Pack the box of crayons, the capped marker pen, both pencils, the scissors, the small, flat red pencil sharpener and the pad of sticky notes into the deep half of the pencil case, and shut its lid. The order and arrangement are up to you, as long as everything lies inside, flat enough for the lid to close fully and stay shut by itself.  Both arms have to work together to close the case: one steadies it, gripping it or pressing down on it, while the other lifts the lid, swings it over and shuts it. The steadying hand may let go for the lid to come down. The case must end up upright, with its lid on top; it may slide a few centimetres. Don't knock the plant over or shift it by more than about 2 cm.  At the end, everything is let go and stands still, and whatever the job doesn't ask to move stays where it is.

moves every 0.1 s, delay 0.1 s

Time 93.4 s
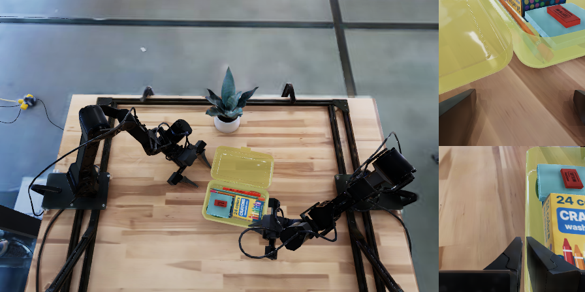C565 R527753294418556511514501599003 L490759339574549454446502416080

L508500499
L508497499
L509495498
L507492499
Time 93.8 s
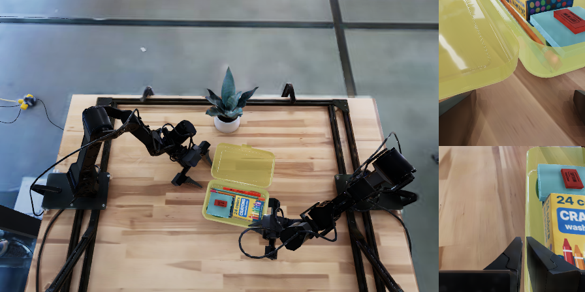C565 R527753294418556511514501599003 L493759338574550454446502416080

L505489501500499499500
L502487500
L501486499
L501485500500499500500
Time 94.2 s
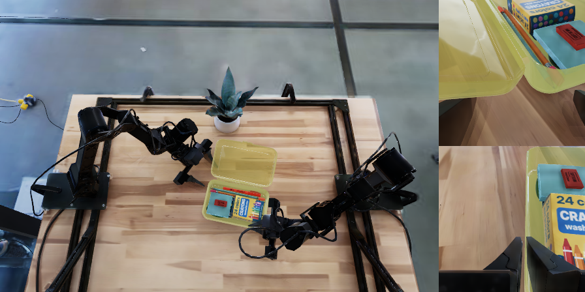C565 R527753294418556511514501599003 L495755338574549455447502415080

L501485500
L502486500500496500495
L503485500500494500495
L502489500499494501500
